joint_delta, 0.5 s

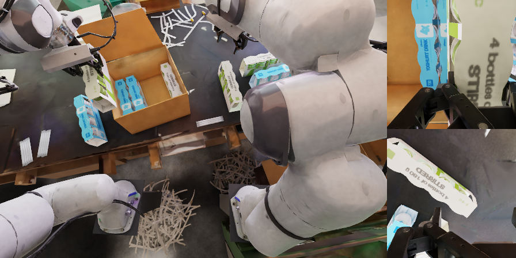R joints 39 18 -32 -98 15 115 41, 634 -171 276, 2 8 -100, 64 77 7, 88. L joints 16 -18 -9 -132 -3 114 -16, 449 361 312, 0 0 -100, -42 91 0, 52. Camera 43 -70 825, 35 5 -94, 4 -100 -4

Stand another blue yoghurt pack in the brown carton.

R458497454470482506531501 L500507499504501506499461
